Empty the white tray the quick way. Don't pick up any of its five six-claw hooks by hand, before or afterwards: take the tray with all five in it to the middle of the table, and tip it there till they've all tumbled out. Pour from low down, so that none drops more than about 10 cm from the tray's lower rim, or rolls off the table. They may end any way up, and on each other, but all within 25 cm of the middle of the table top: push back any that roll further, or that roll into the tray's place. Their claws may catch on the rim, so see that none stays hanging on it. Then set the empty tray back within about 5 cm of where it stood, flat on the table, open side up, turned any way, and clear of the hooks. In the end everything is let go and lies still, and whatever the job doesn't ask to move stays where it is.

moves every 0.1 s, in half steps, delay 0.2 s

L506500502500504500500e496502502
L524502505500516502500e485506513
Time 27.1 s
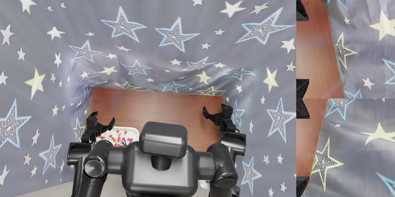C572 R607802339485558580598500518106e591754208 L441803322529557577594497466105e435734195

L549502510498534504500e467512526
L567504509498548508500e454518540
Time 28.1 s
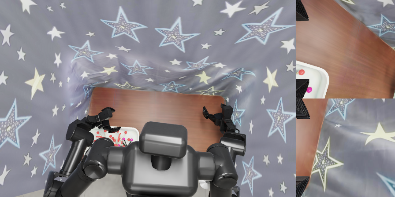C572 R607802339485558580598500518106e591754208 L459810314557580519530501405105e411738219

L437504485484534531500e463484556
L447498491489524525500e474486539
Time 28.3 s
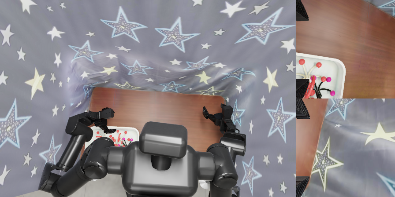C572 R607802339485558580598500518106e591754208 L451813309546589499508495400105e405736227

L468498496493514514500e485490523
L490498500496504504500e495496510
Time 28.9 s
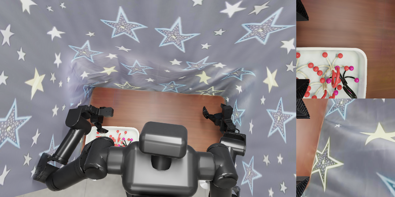C572 R607802339485558580598500518106e591754208 L444812308534593489498489401105e401734234

L504530498500500500460
L510560498500498500460
L512550495500498500460
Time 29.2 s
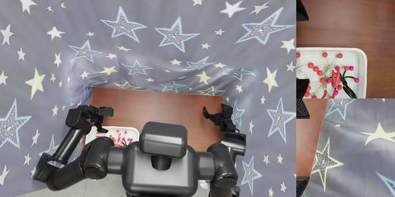C572 R607802339485558580598500518106e591754208 L444814308534593490498490401101e401735234

L508548496500500500460
L504562496500500500467
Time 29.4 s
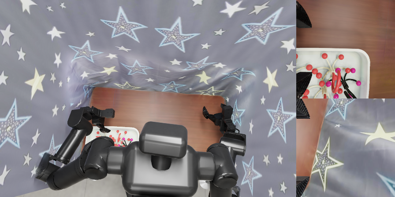C572 R607802339485558580598500518106e591754208 L445819308534593490499489401077e402736234

L504560492500500500478
L504560492500500500489
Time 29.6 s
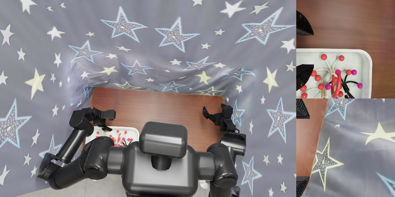C572 R607802339485558580598500518106e591754208 L445824307534594490499490401053e403737235

L502566494
L502560492
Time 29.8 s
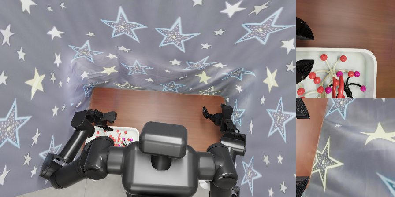C572 R607802339485558580598500518106e591754208 L445831307534594490499490401038e405739235

L502546494
L502540498
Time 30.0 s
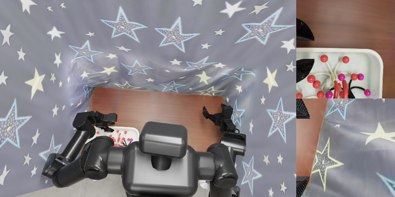C572 R607802339485558580598500518106e591754208 L445839305534594490499489401037e406742236

L502522500500500500464
L502506500500500500464
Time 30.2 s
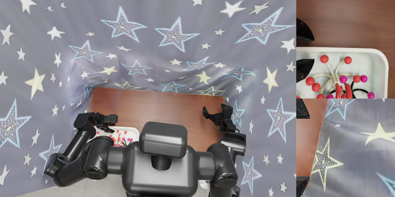C572 R607802339485558580598500518106e591754208 L445842305534594490499489401037e407743237

L500500502502500500475
L502500502500500498494
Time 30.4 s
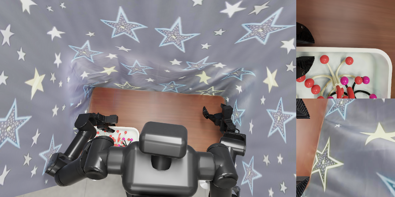C572 R607802339485558580598500518106e591754208 L445844305534594489499489401016e408743237

L502500502500500498494
L500500502502500500494
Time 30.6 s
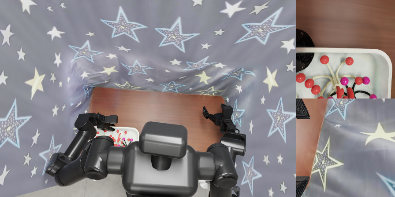C572 R607802339485558580598500518106e591754208 L445844305534593489499489401007e408743238

L500484502
L500468502
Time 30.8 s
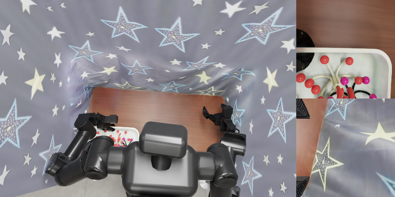C572 R607802339485558580598500518106e591754208 L445844305534593489499489401007e408743237

L500438500
L500418500
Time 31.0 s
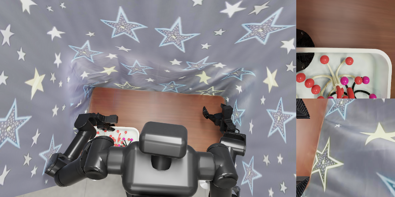C572 R607802339485558580598500518106e591754208 L446842305534594490499490401007e407743237

L500446500
L500484498
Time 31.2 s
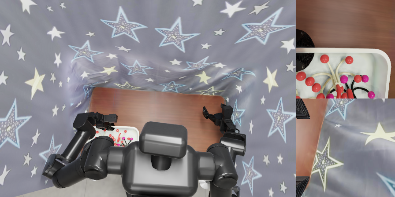C572 R607802339485558580598500518106e591754208 L446833306534594490499490400006e405740235

L502500494
L502500496
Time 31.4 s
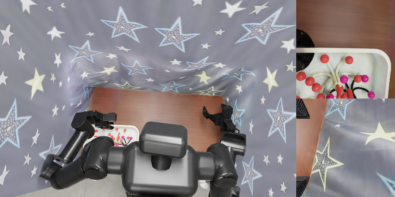C572 R607802339485558580598500518106e591754208 L445831306534594491499491400006e404739234

hold
hold
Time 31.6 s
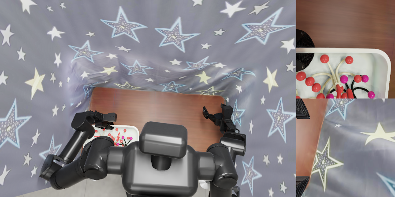C572 R607802339485558580598500518106e591754208 L445831306534594491499490400006e404739234

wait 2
L520492501502500500494
L538484504506502500494
L560476507510504498494
L567474509512504499494
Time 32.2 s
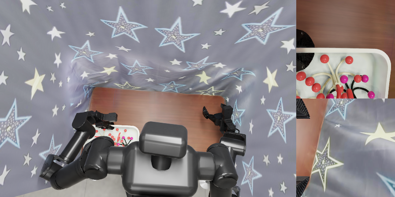C572 R607802339485558580598500518106e591754208 L448830306534594491499491400006e405739234

L556478507510502500494
L557478509510502498494
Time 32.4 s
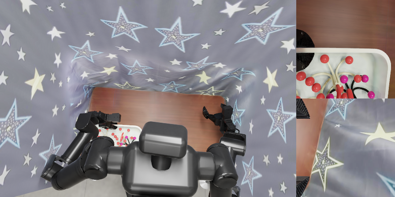C572 R607802339485558580598500518106e591754208 L453828306534594494497495400006e406740233

L563476515512504499494
L569476515512504497494
